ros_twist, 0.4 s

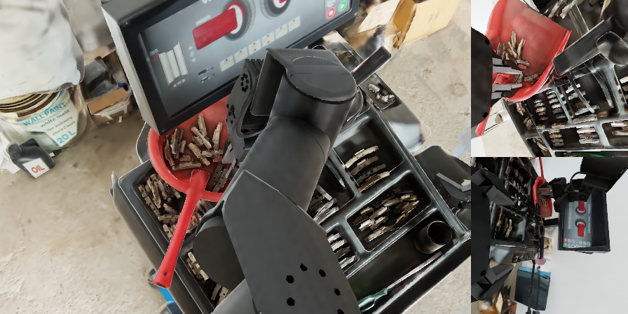R 356 -231 153, 95 15 -26, 16 -99 1, 107. L 545 42 105, 7 27 -96, -92 39 4, 23. Camera 292 234 809, 34 -26 -90, -58 -81 1

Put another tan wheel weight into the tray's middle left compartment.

right_twist: {linear: {x: 0.000, y: 0.000, z: 0.000}, angular: {x: 0.00, y: 0.00, z: 0.00}}
right_gripper: {position: 0.107}
left_twist: {linear: {x: 0.001, y: 0.001, z: -0.009}, angular: {x: 0.00, y: 0.00, z: 0.00}}
left_gripper: {position: 0.023}
